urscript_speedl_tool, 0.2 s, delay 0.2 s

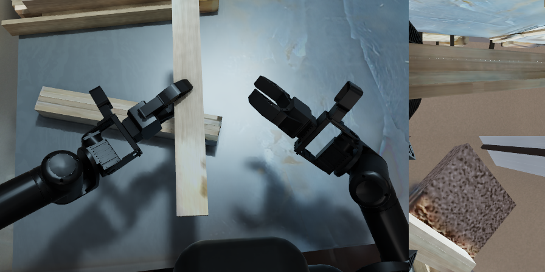R 90 703 308, -80 -22 56, 23 75 62, 94. L -34 772 319, 80 0 60, 0 -100 0, 54. Camera 1012, 0 96 27, 100 0 0

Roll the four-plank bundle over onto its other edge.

speedl(in_tool([-0.081, 0.045, 0.028, -0.23, -0.07, 0.80]), a=5) # right
rq_move(0) # right
speedl(in_tool([0.000, 0.000, 0.000, 0.00, 0.00, 0.00]), a=5) # left
rq_move(221) # left
